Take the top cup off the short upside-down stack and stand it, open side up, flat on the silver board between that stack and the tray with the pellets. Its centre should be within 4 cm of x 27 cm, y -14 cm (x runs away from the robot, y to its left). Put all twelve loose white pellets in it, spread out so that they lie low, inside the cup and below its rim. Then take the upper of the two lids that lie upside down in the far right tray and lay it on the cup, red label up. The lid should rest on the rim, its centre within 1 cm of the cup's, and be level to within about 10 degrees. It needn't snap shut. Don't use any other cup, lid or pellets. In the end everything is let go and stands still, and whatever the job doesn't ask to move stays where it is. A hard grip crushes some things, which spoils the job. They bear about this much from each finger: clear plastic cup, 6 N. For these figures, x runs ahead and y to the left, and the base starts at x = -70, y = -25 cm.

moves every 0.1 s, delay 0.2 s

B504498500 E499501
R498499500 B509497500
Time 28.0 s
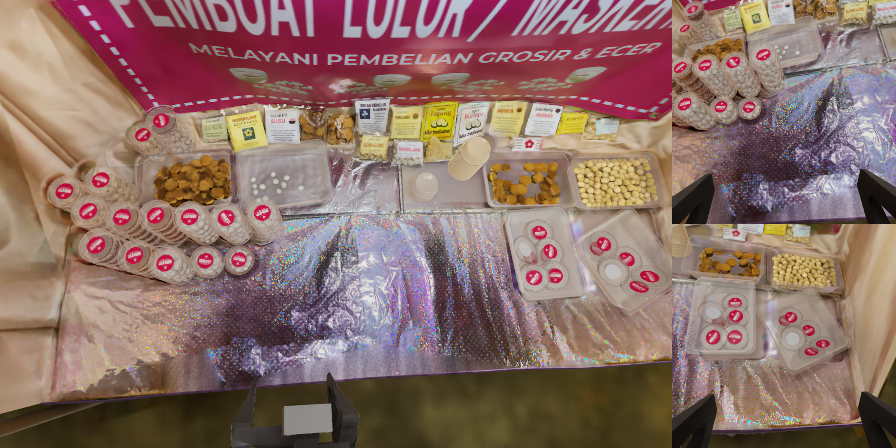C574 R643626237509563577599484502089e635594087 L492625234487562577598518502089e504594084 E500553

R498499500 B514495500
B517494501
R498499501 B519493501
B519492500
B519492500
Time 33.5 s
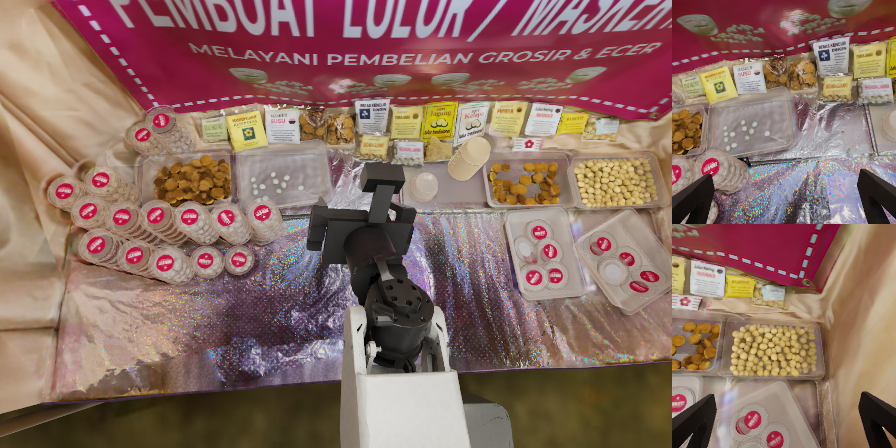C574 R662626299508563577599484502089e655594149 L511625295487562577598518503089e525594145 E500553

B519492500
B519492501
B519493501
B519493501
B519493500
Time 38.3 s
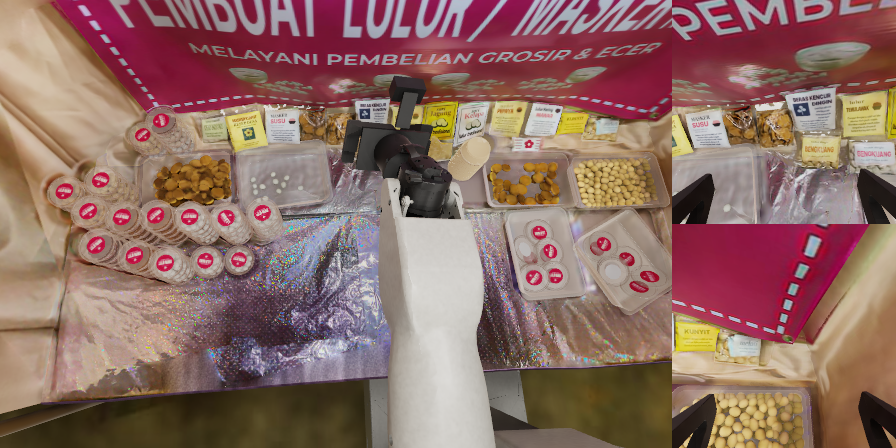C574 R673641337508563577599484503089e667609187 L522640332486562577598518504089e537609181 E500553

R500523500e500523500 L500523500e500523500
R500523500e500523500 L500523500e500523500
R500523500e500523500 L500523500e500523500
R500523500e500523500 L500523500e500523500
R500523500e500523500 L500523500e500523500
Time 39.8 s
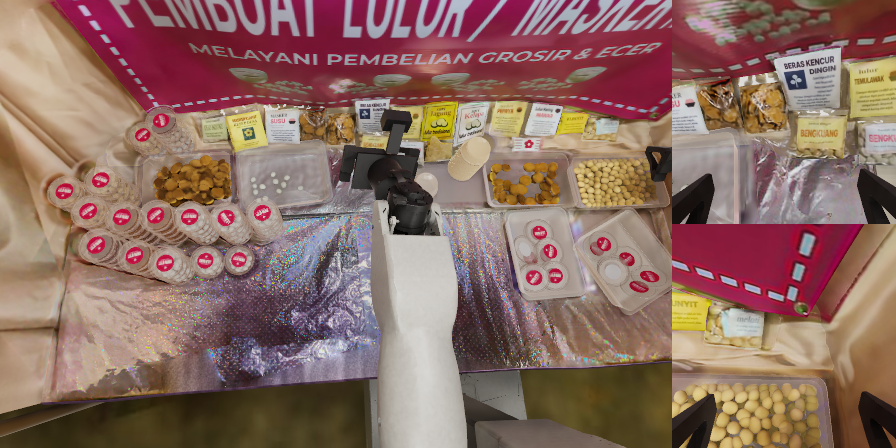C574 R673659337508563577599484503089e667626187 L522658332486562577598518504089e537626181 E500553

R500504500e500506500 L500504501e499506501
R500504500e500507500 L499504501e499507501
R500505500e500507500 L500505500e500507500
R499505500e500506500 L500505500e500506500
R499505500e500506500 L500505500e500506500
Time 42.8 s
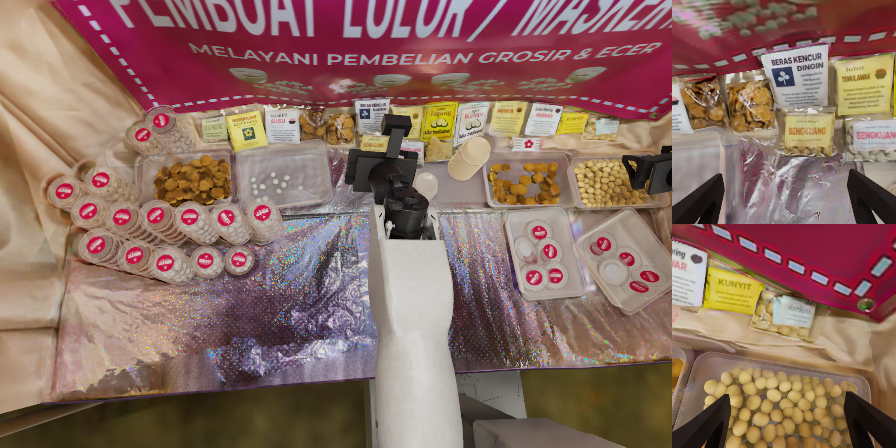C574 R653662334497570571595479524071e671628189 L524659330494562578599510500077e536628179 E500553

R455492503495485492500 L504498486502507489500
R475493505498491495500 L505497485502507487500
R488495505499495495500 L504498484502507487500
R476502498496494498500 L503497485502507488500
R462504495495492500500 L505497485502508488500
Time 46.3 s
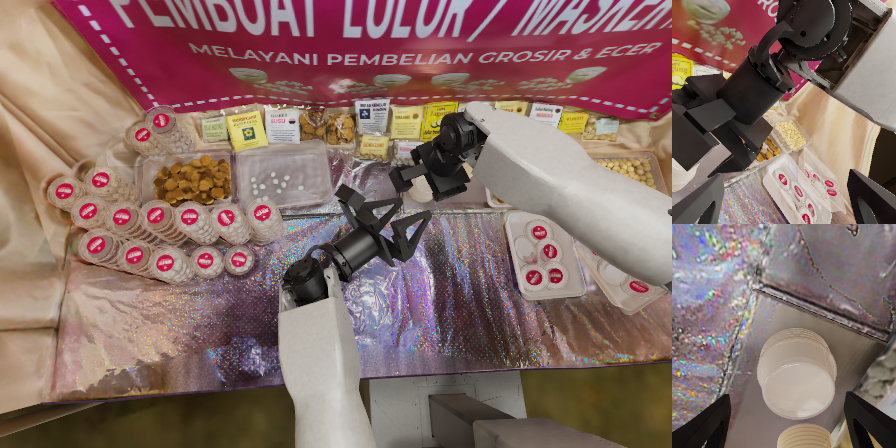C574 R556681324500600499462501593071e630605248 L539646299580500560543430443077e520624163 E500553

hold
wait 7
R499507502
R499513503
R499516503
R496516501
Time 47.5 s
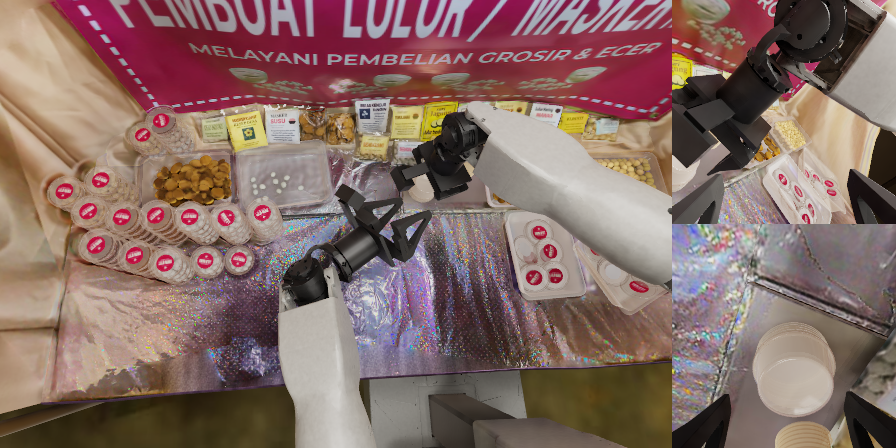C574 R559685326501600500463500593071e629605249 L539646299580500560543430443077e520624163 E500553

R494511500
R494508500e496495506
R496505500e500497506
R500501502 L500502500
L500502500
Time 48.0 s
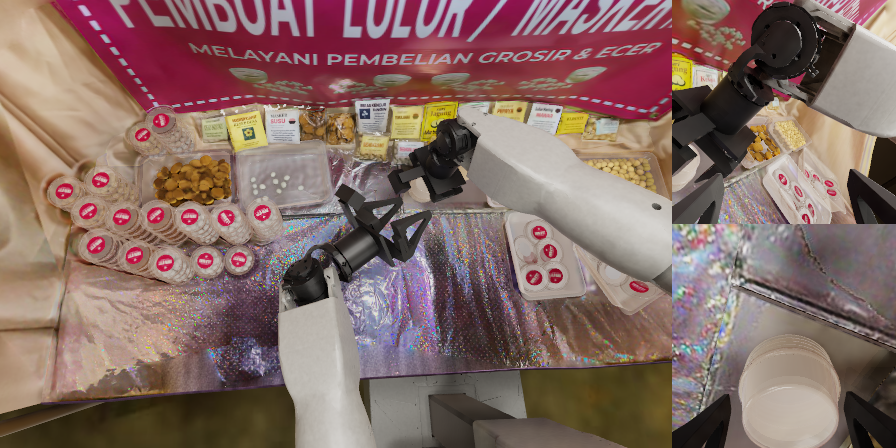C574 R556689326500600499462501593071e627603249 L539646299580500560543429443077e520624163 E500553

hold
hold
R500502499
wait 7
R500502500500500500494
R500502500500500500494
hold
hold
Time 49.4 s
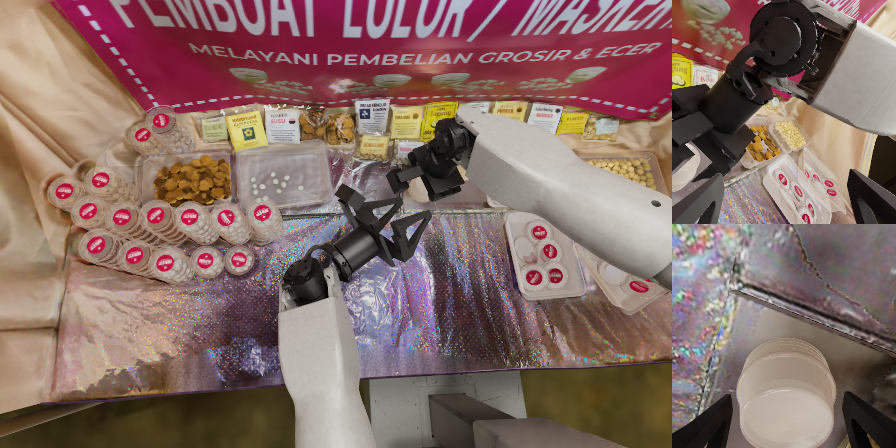C574 R556689326500600500463500593065e626603250 L539646299580500560543429443077e520624163 E500553

R500502500500500500494
R500501500500500500494
Re505499505
Re504499505
R502500503 L500502499
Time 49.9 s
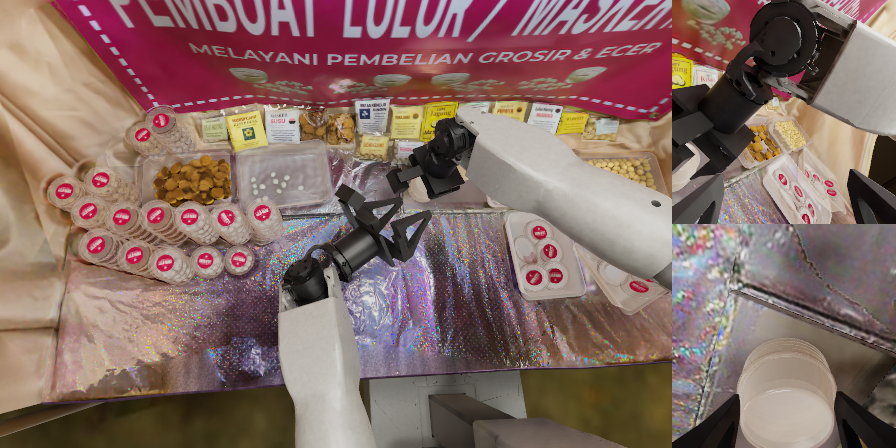C574 R556689326500600499462501593059e627602250 L539646299580500560543429443077e520624163 E500553

R501500503 L500502499
R499502499
R498503498
R499502499
hold
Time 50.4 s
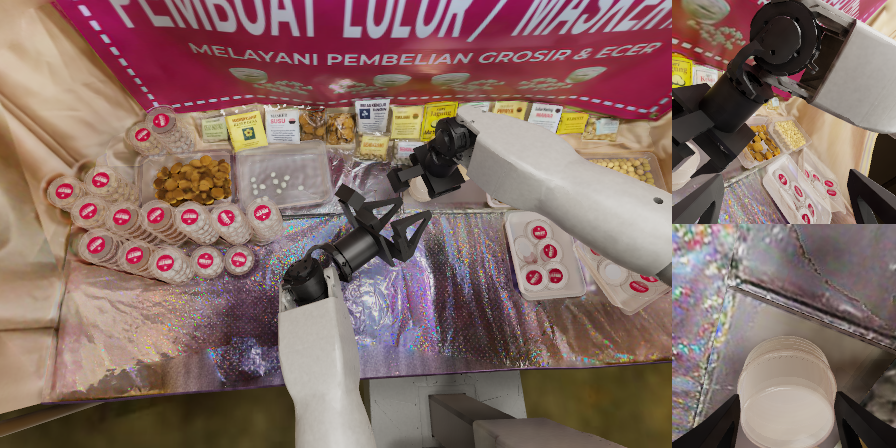C574 R556688327500600500463500593059e627602251 L539646299580500560543429443077e520624163 E500553

hold
R500502500
R500502500
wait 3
R500502500500500500505
R500502500500500500505
hold
R500502500
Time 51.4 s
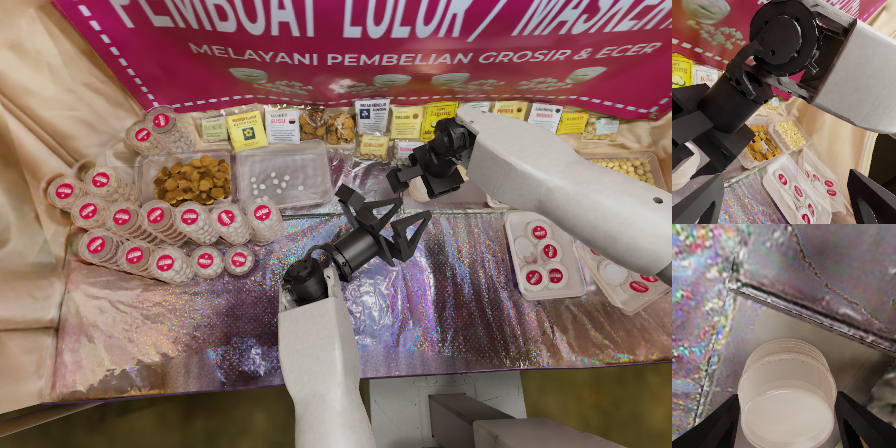C574 R556688327500600500462500593062e627602251 L539646299580500560543429443077e520624163 E500553

R500502500500500500494
R500501500500500500494
hold
hold
hold
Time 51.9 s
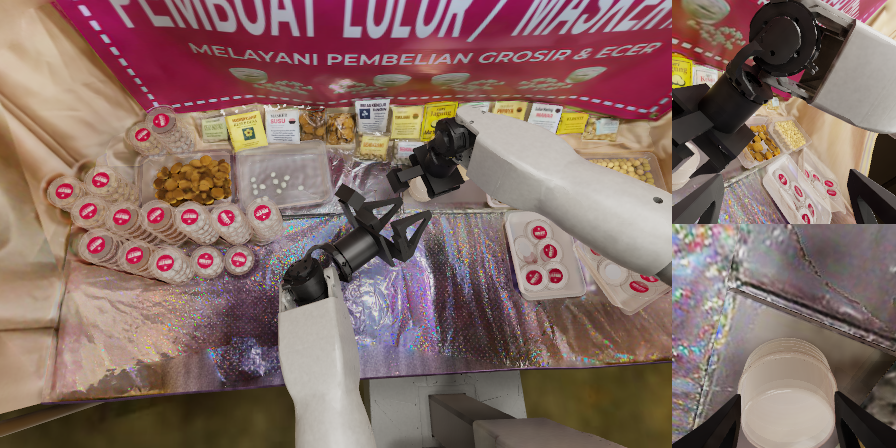C574 R556689327500600500463500593057e627602251 L539646299580500560543429443077e520624163 E500553

hold
hold
R500502500
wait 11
R501502499500500500505
R501502500500500500505
R501502500
R501502499
R500502499500500500495
R501503500500500500495
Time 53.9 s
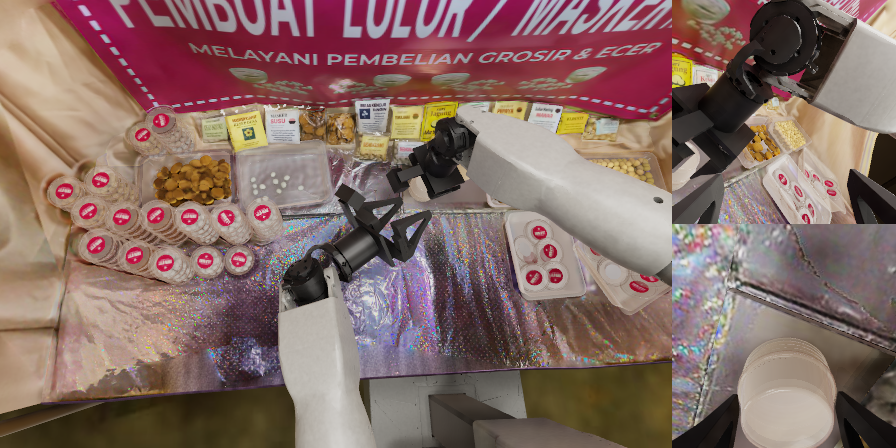C574 R556688327500600500463500593060e627602251 L539646299580500560543429443077e520624163 E500553

hold
hold
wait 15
R500495500
R500488500
R500483501
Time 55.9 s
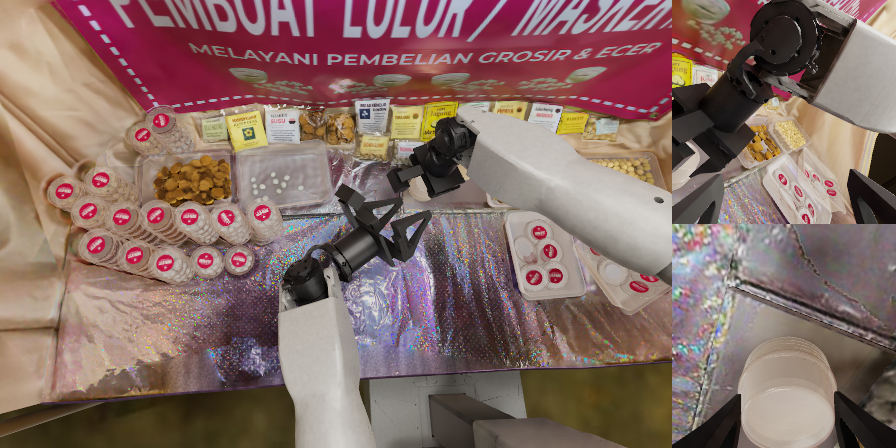C574 R556688327500600500462500593056e628602252 L539646299580500560543429443077e520624163 E500553

R501483501
R501490501
R501496502
hold
R501501500
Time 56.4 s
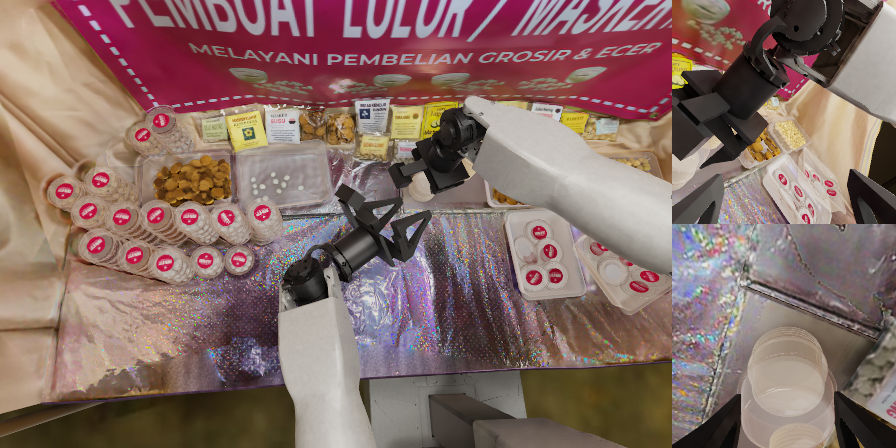C574 R556682327499600499463500593056e633603252 L539646299580500560543429443077e519624164 E500553

R501502500
R501502500
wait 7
R502490499 L505502500500502500500
R503479498 L511503500501505500500
R510475496500500511500 L520503499501509500500
R518477493499500522500 L524504501500511501500
R531484486497501528500e567530471 L530503502500515501500
R533501485497501518500e551523475 L518502502500510500500
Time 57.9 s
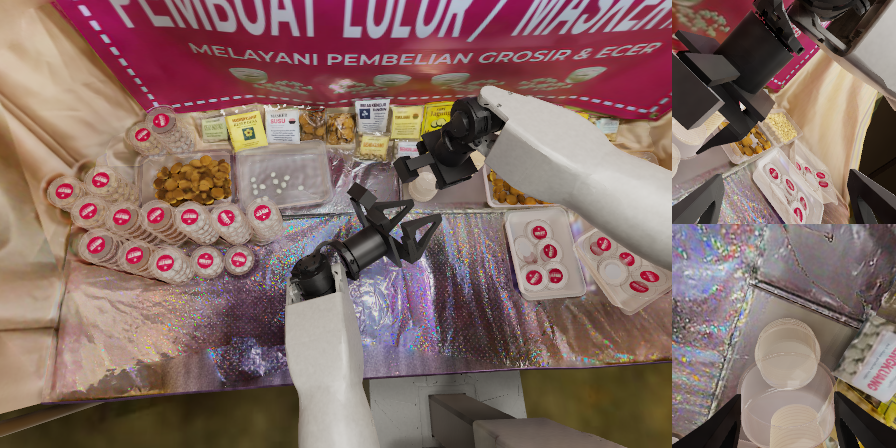C574 R555669326485599499462495592056e642606250 L547647298586500551536429439077e518624167 E500553

R534500479496500521500e549523468 L520502503501511500500
R529492479497499527500 L528503502501513500500
R520494485498500519500 L523506501500509501500
R525501483497500518500 L521501504501508500500
R526496479497499526500 L524501503501511500500
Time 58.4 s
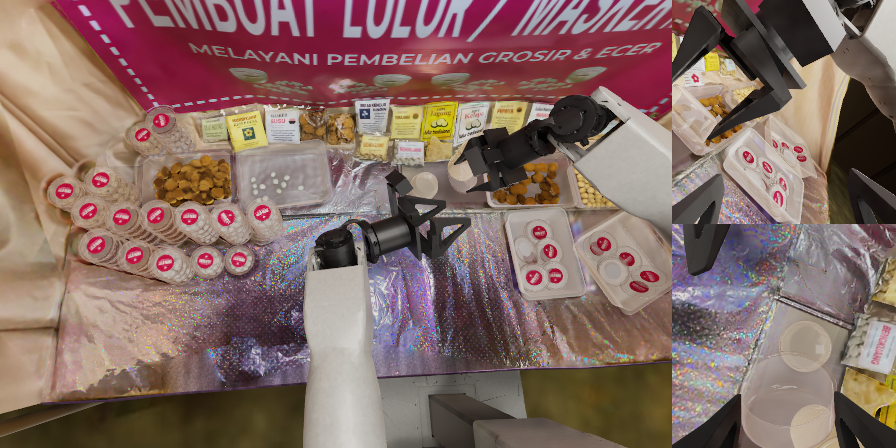C574 R573664319447584493466486593056e666616235 L562649299595500530521430432077e514624178 E500553

R530487478497500532500 L531506501500514501500
R539496475496500529500 L522501507500509500500
R539496473495500529500 L515500509500504500500
R527494475495500530500 L514501509
R518493479496500530500 L518503506
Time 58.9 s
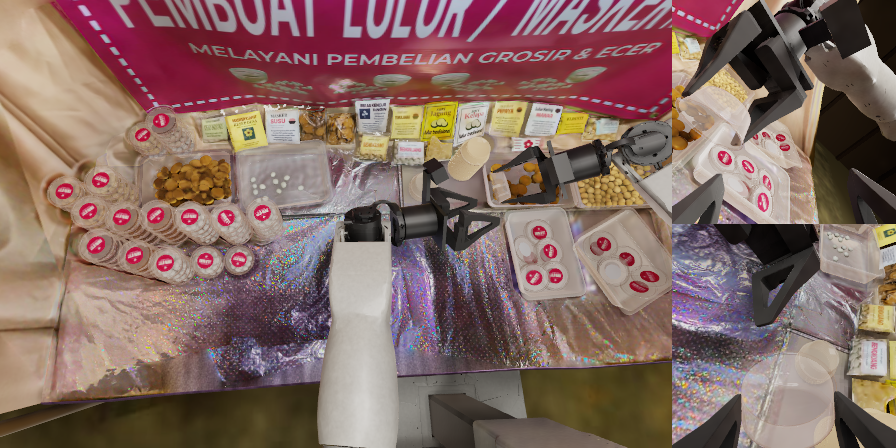C574 R586657311414549488474477594056e676621221 L572649300599500516511430430077e515624186 E500553

R502497486496500527500 L521504504
R492498492497500524500 L517503504
R485498497498500518500 L511503504
R484498500498500513500 L508501505
R491498502499500507500 L505501503
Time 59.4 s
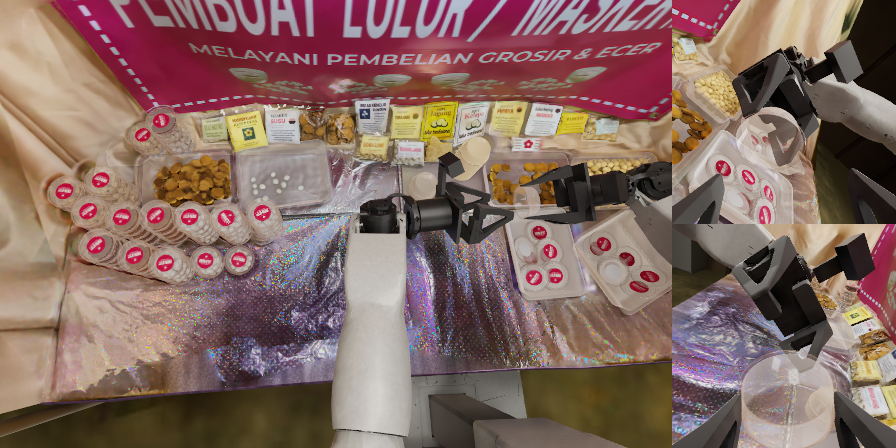C574 R588654304401505485484475596056e675624212 L579650302599500515510429430077e518625189 E500553

R497499504 L503502501
R499498503 L502503500
R502499503 L502503500
R501500502 L501502500
R501501501
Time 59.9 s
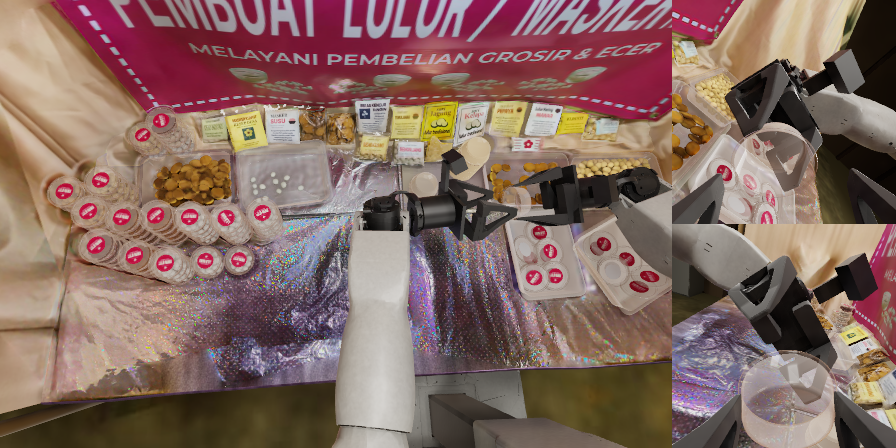C574 R586653304401500485485475596056e671625212 L580650303599500515510430430077e519625190 E500553

R501501501
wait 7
L506504501
L512507501
L516506503
L516503504
L511501505
L508501504
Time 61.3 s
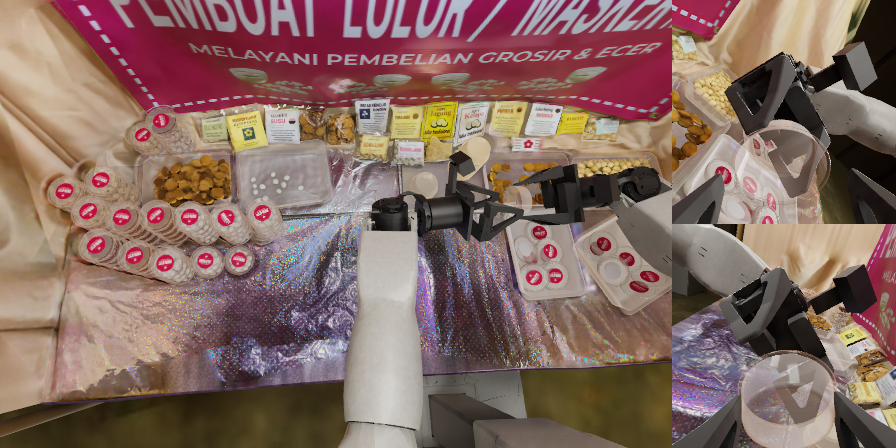C574 R586653305401500485486475596056e671625212 L585653303599500515510429431077e522626191 E500553

L503501503
L501501501
hold
hold
L500501501501500500487
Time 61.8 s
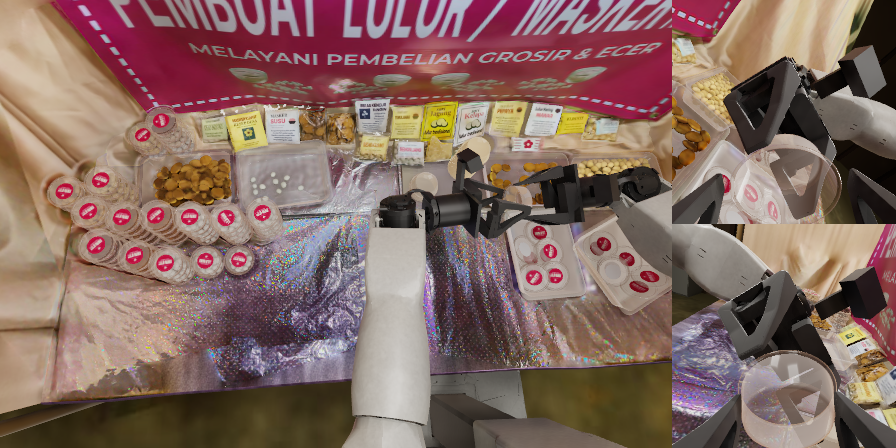C574 R586653305401500485486475596056e671625212 L587652304599500515510429430077e523626192 E500553

L500501501501500500487
L500501501501500500493
hold
L500502500500500500494
L500502500500500500494
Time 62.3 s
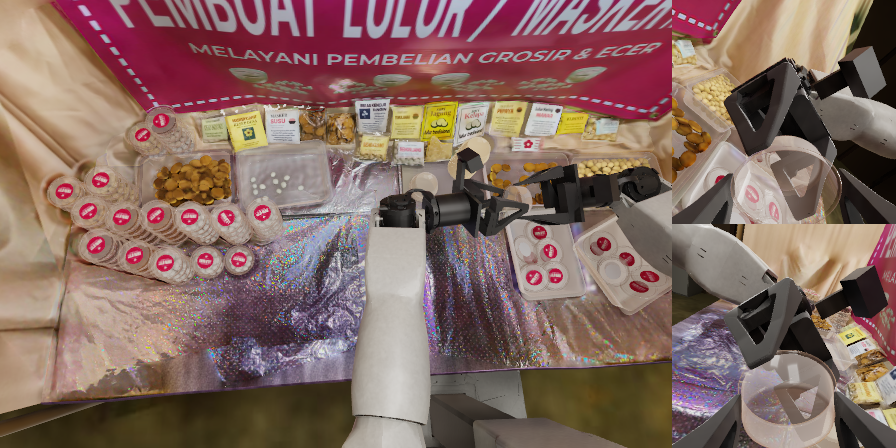C574 R586653305401500485486475596056e671625212 L587652305599500515511430430063e523626192 E500553

hold
hold
hold
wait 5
R500501500500500500519
R500501500500500500519
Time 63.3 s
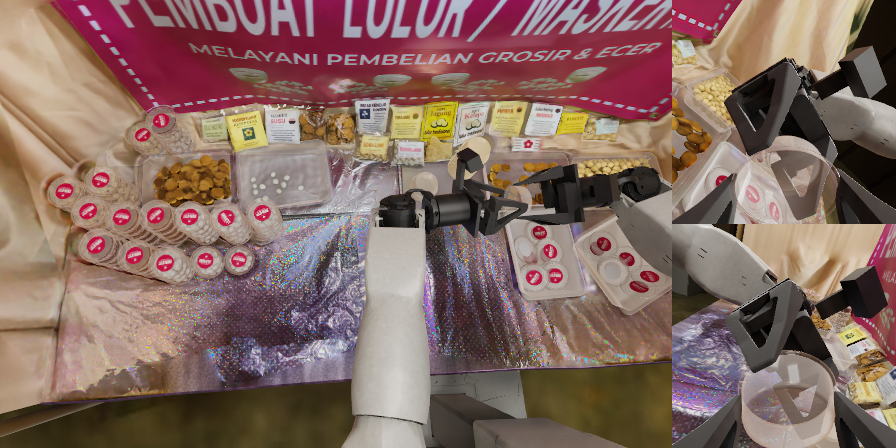C574 R586653305401500485486475596060e671625212 L587652305599500515511430430059e523626192 E500553

R500501500500500500512
hold
hold
R500502500
R500502500
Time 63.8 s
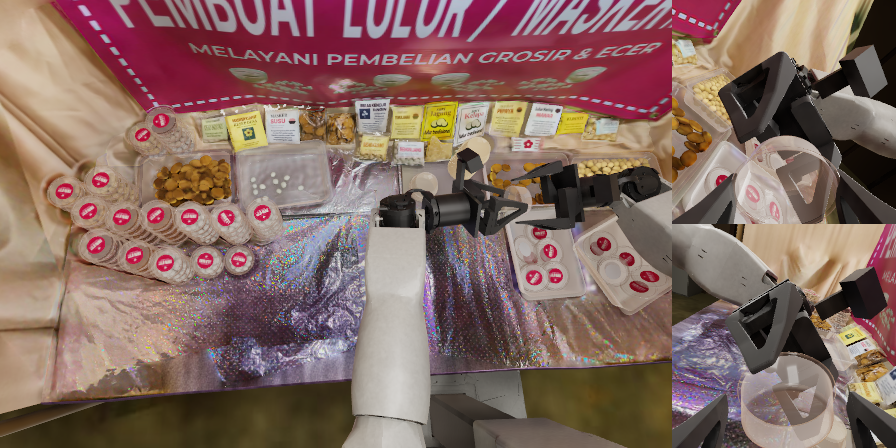C574 R586652305401500485486475596074e674625211 L587652305599500515510430430059e521625192 E500553

R513503499 L488501499
R525504499 L476502499
R526507497496507488500 L465506503501502512500
R519510494492513477500 L457511508503504524500
R513511484491514473500 L451513514505507531500
R511512480491514473500 L448508522506507531500
R508512481490514473500 L449509525505507532500
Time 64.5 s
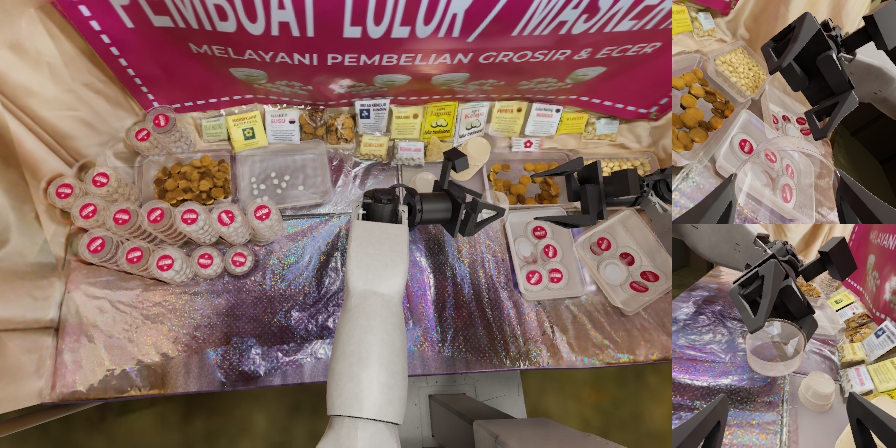C574 R596654306403525500496485599074e682624205 L574657305597524509523435428059e511621195 E500553

R507510481490514473500 L453509522505507531500
R507508485490514473500 L456509521505507531500
R507505488491514473500 L457508521505507531500
R510505489492514473500 L453509524505507532500
R513504490492514474500 L449508527506506531500
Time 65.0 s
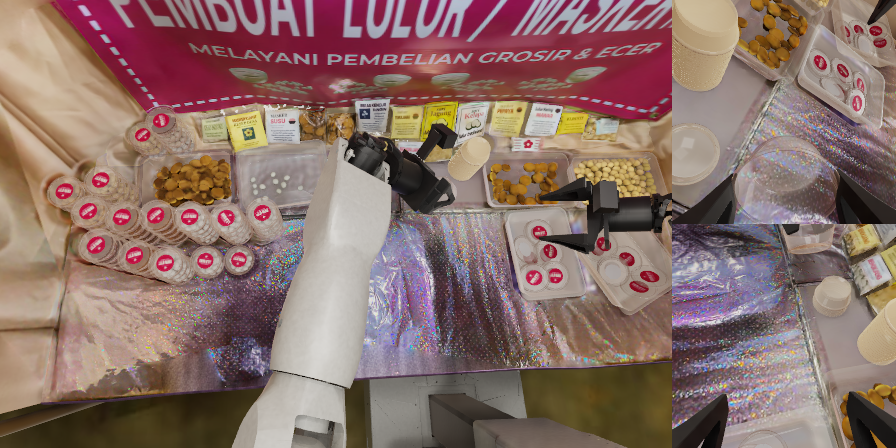C574 R601659298430570514520499598074e692622195 L553664313570572499542458420059e493610209 E500553

R536505485493513477500 L452509527506506531500
R556506481494511481500 L456511525505506531500
R555507486496508486500 L471513522505506530500
R538510488497505490500 L482514520505506529500
R516507488497503494500 L492519515504504519500
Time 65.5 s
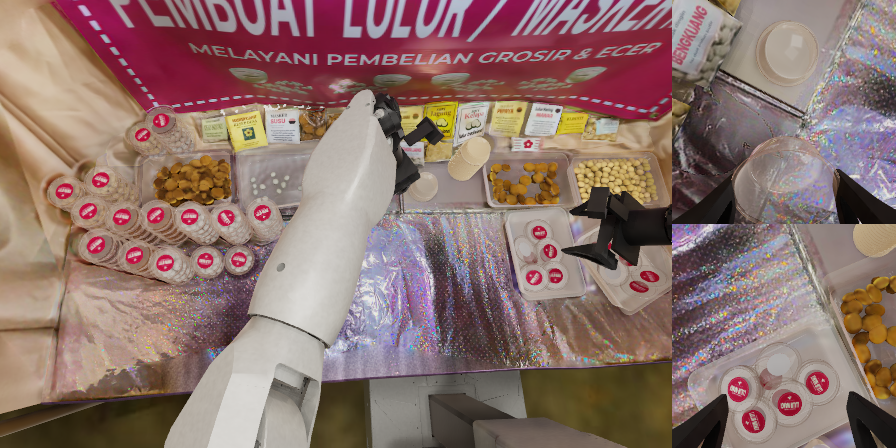C574 R621661293466592518539497592074e696621193 L532671322520598498547489412059e486600221 E500553

R509505485496502496500e474512480 L499523511502502510500
R518504492497504494500e477510482 L497524504501500505500
R520504494498504494500 L497523498
R521506490497504494500 L498519497e511513494
R530507490496505492500e488505484 L498516498e511513493
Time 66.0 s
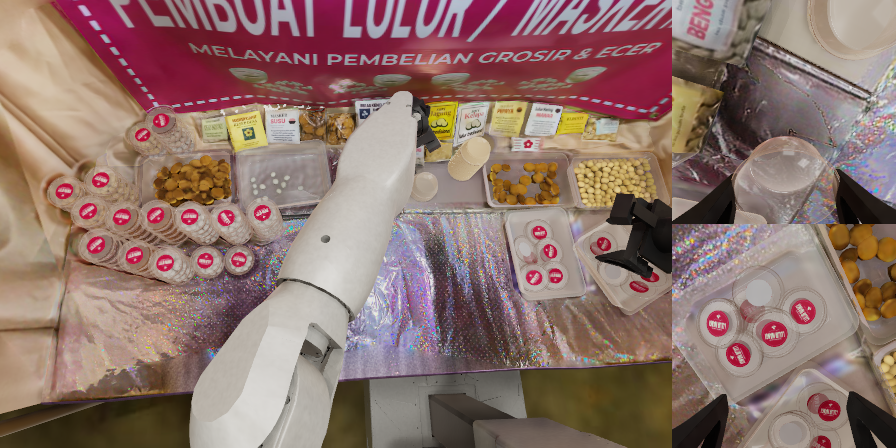C574 R632662288479597515545496589074e691623183 L530681326499600502543502410059e491600228 E500553

R536509490497506490500e487505483 L500515496
R528510488496505492500 L502513494
R529519483494506489500 L501508496
R539527484494509484500e475507483 L499504499
R532528487496508487500e470508483 L499502500
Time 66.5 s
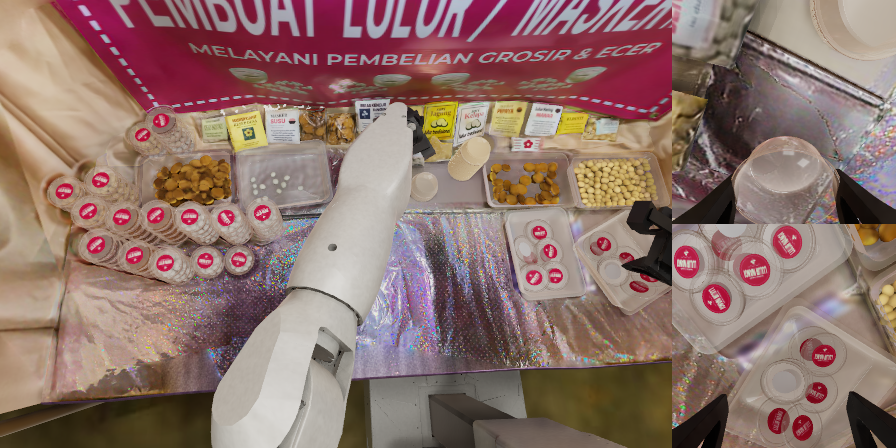C574 R648665284496599510551493586074e687624178 L529685326500600501544501410059e494603227 E500553

R508526485495505494500 L499502500e505507496
R497516490497502498500 L499502500e505507496
R501506497e490504497 L501504497
R503501502e491503498 L501505496
L498501500
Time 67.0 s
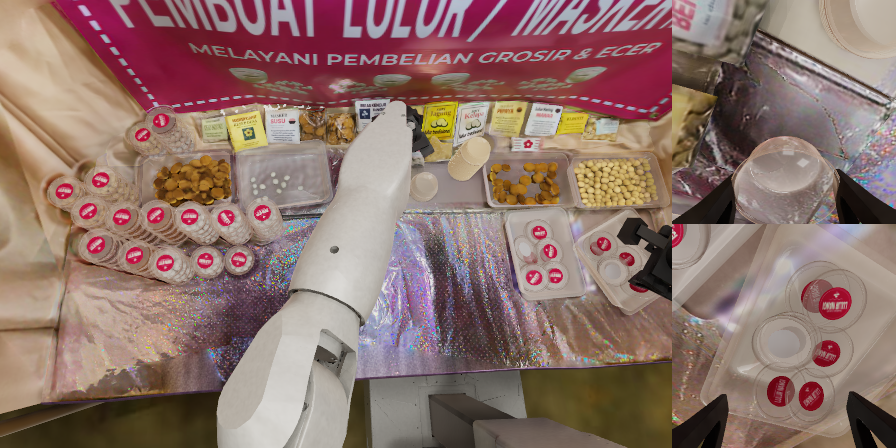C574 R658674280511599506557489581074e681625173 L530686326500600501544501410059e495604226 E500553

R495503498 L498500502
R498502499 L499500502
R500502499
R500502499
R499502500
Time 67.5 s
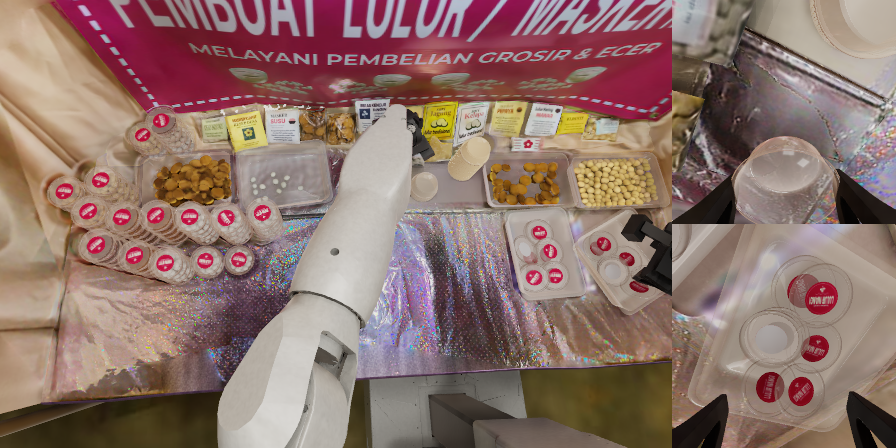C574 R659674281512599507558488581074e680626173 L529686326500600501544502410059e495604226 E500553

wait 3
L500502500
L501506498
L502511497
L501514497
L500515497
L500512498
L500510498e508509496
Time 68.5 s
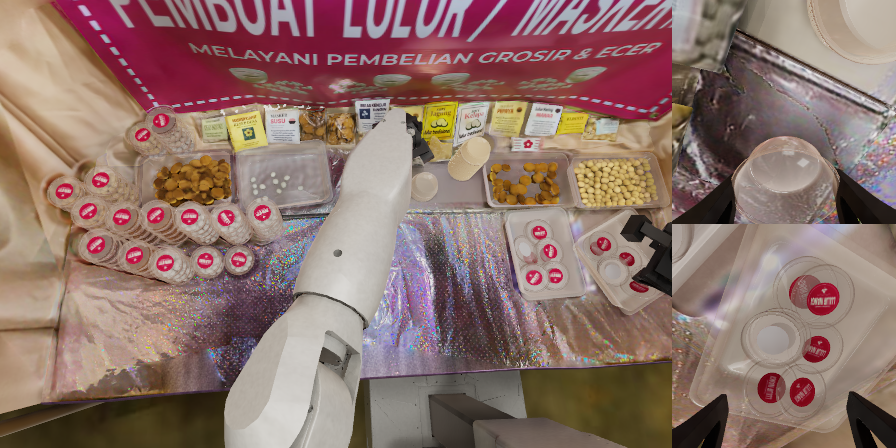C574 R658674281512599507558488581074e679626173 L529690325500600501544501410059e497606225 E500553

L500506499e508508496
L502505498
L503504496499501499513
L501503498499500499513
L500502499499500500509
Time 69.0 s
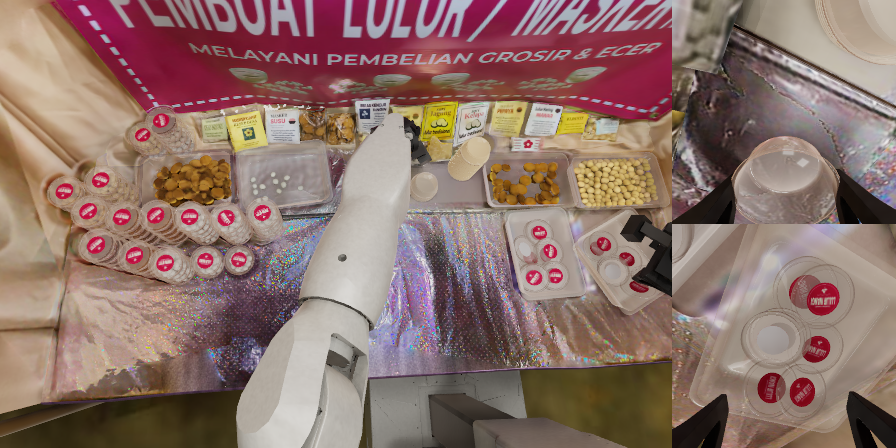C574 R658674281512599507558488581074e679626173 L529691325500600502543502410067e499607224 E500553

L500502499
L500493500e501504496
L500484500e498503495
L495478502501500500460
L491479498500500500460
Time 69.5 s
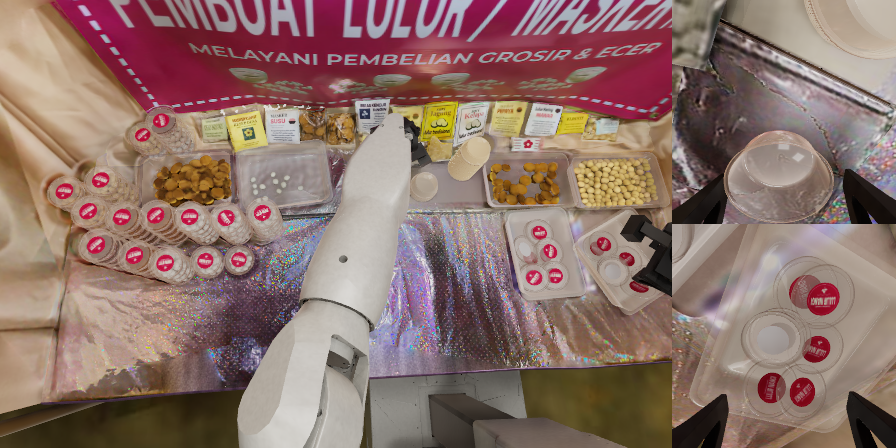C574 R658674281512599506558488581074e679626173 L529687325500600501543501410065e497607224 E500553

L463479501500500501465
L441480502500499501485
L425487503e472488489
L422495502e476490489
L434511497
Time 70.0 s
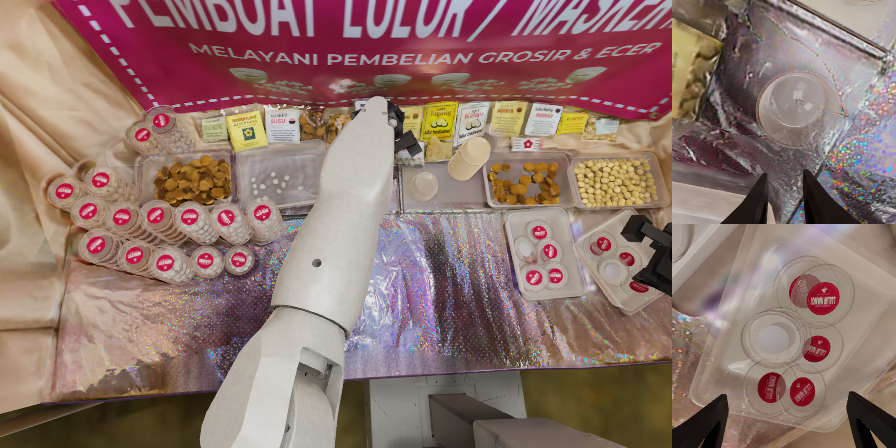C574 R658674281512599506558488581074e679626173 L509677326501600502543501410022e490603221 E500553

L445519494
L463522497
L476523499
L490518501
L499514502
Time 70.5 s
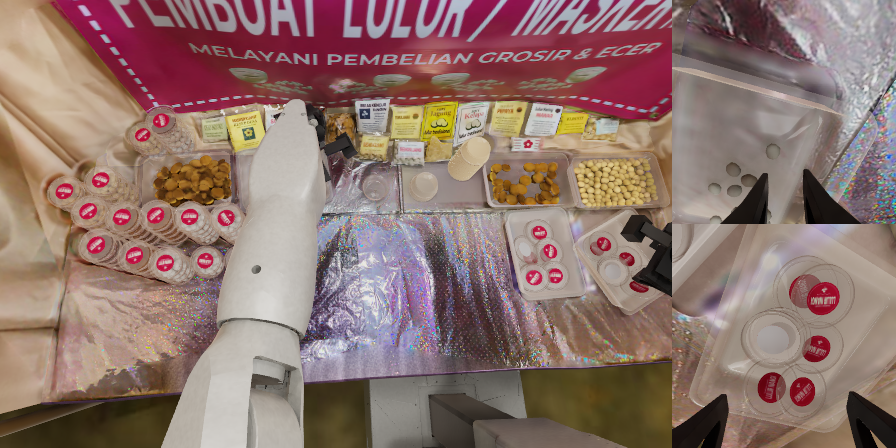C574 R658674281512599506558488581074e679626173 L487686323499600500544500410022e485601219 E500553

L503509503
L503507504
L501504503
L500502502
L500500502
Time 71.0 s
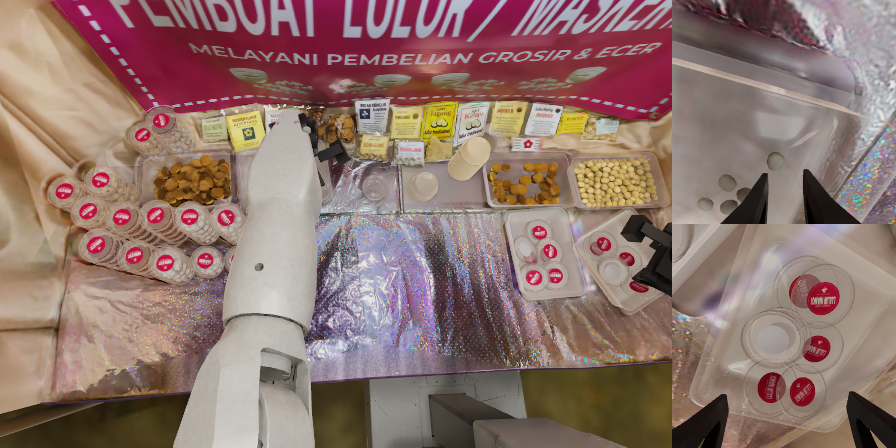C574 R658674281512599506558488581074e679626173 L488689324500600500544500410022e487602220 E500553

hold
hold
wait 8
L499507501
L497512502
L498515503
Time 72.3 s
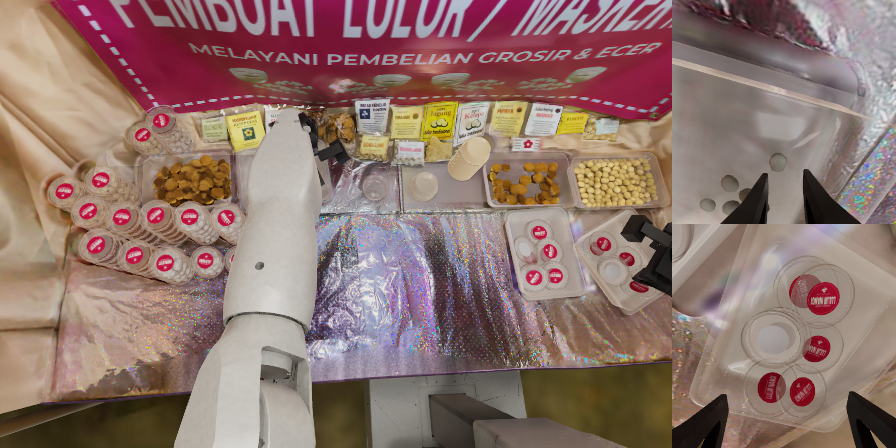C574 R658674281512599506558488581074e679626173 L488689324500600501543501410022e488602221 E500553

L501515502
L502509502
L502504501
hold
hold
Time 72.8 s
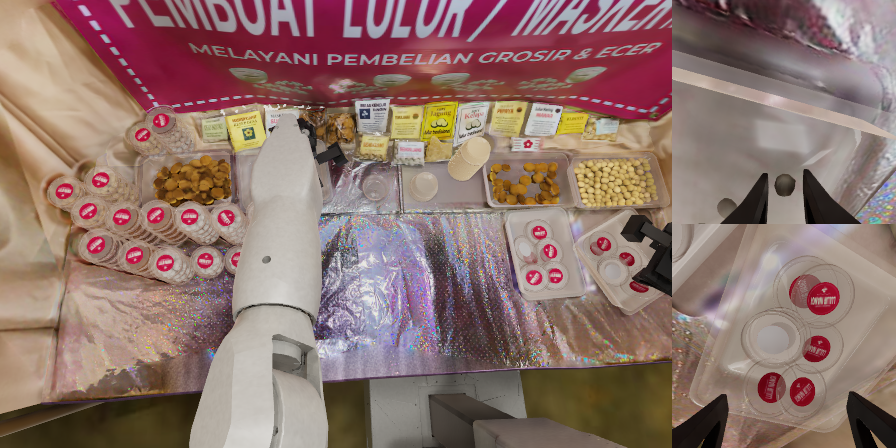C574 R658674281512599506558488581074e679626173 L487694325500600500544500410022e490603223 E500553

hold
L499501500500500500495
L500501500500500500495
L500501500500500500495
L500501500500500500495
L500501500500500500495
L500501500500500500495
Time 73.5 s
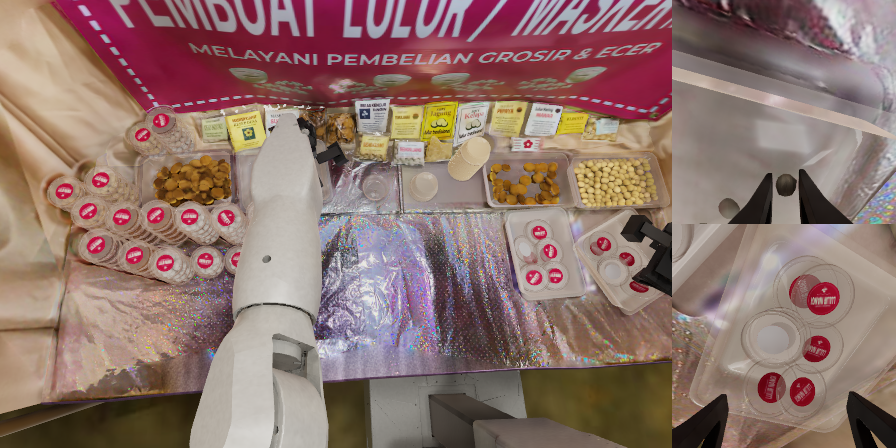C574 R658674281512599506558488581074e679626173 L487694325500600500544500410014e490603223 E500553

L499500501500500500495
L500498503500500500495
L500487501500500500495
L501477499500500500509
L514466497
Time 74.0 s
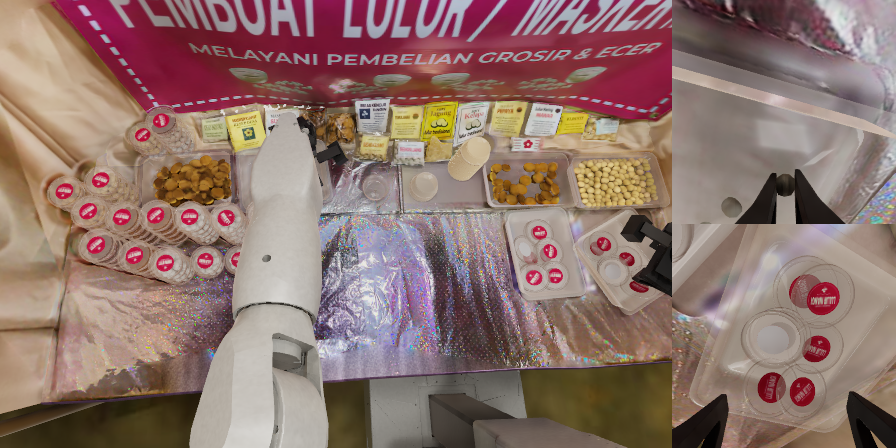C574 R658674281512599506558488581074e679626173 L489691326501600500543500410011e489602222 E500553

L523461495
L545475492
L558492491
L569507487
L573513487
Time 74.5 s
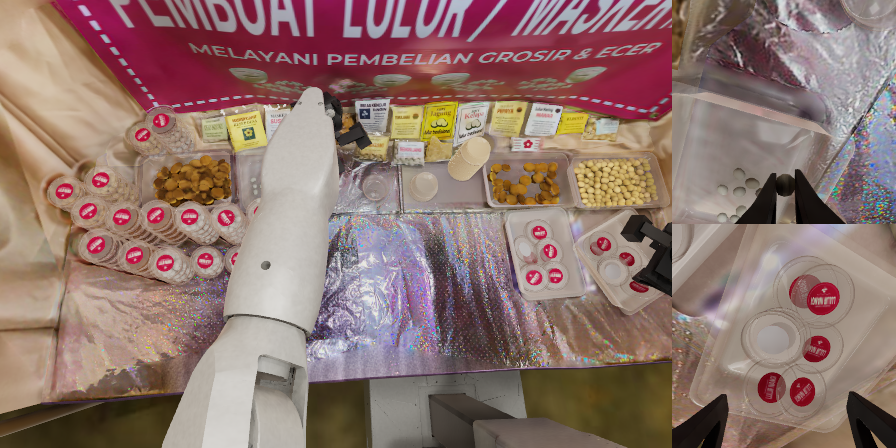C574 R658674281512599506558488581074e679626173 L506677325499600501544502410012e488602220 E500553

L561519491
L547524494
L530523496e528519498
L519521495e525517496
L511514496
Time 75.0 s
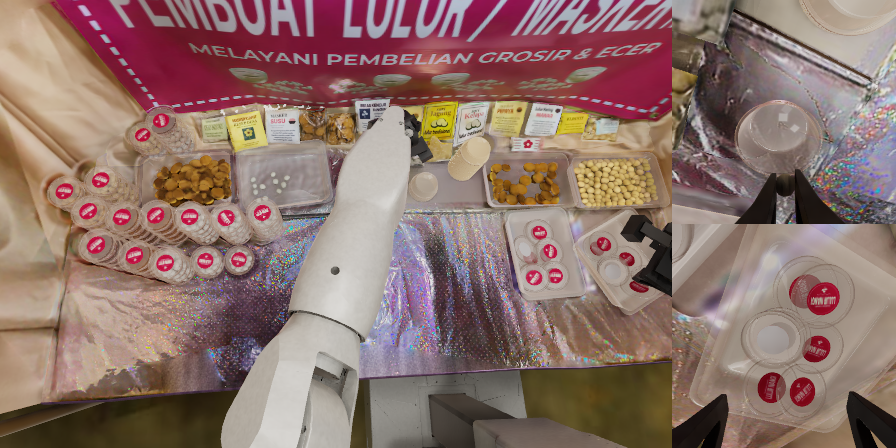C574 R658674281512599506558488581074e679626173 L530686323499600501543502410012e498609221 E500553

L506507496
L501503499
L499502500
hold
L498501500
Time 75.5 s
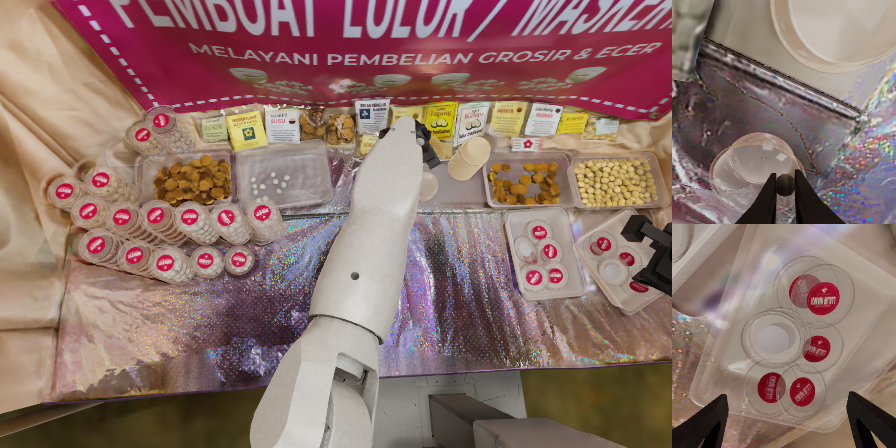C574 R658674281512599506558488581074e679626173 L532688322500600501543500410012e502611220 E500553

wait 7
L498502500
L497502501
L498501501500500500514
L498501500500500500511
L493493501500501500506e500503497
L486485501500502500500e495501496
L468481503500503500500
L454481502499505500500
